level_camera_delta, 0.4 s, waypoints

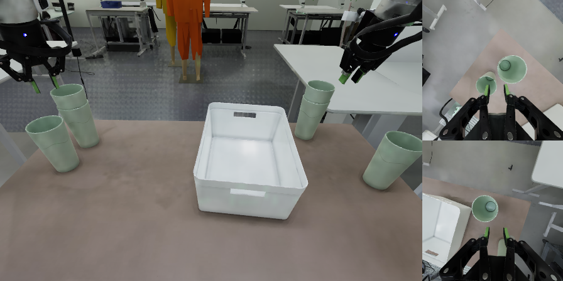R 423 244 614, -9 98 19, 97 4 23, 36. L -438 245 534, -15 98 14, 71 1 70, 36. Camera 494, 1 62 78, 100 -2 0

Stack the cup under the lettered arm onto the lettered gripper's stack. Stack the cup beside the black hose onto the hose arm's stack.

R531528382502476494501 L512550481495486505501
